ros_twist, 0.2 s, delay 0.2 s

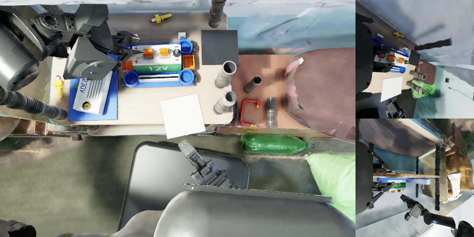R 197 37 5, 75 66 0, 0 0 100, 26. L 442 179 166, 26 -72 -65, -94 -34 0, 28. Camera 168 55 730, 16 1 -99, 5 -100 0

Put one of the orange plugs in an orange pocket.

right_twist: {linear: {x: 0.000, y: 0.000, z: 0.000}, angular: {x: 0.00, y: 0.00, z: 0.00}}
right_gripper: {position: 0.026}
left_twist: {linear: {x: 0.007, y: -0.015, z: -0.035}, angular: {x: 0.00, y: 0.00, z: 0.00}}
left_gripper: {position: 0.028}
